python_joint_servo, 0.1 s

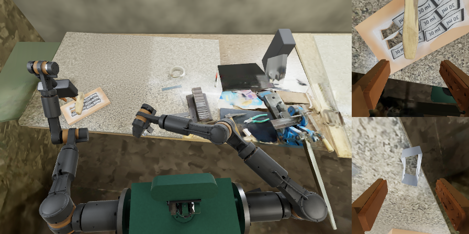R joints 8 132 140 31 131 -59 8, 415 180 65, 14 22 -96, -84 54 0, 42. L joints -155 -77 98 -76 -19 132 -9, 567 554 152, 12 0 -99, 5 -100 1, 44. Camera -31 24 996, 48 -2 -88, -5 -100 0
right.servo_j([0.146, 2.307, 2.444, 0.548, 2.294, -1.028, 0.146])
right.gripper.move(0.042)
left.servo_j([-2.706, -1.340, 1.710, -1.328, -0.327, 2.308, -0.149])
left.gripper.move(0.044)

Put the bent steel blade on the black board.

right.servo_j([0.122, 2.318, 2.418, 0.537, 2.289, -1.014, 0.183])
right.gripper.move(0.043)
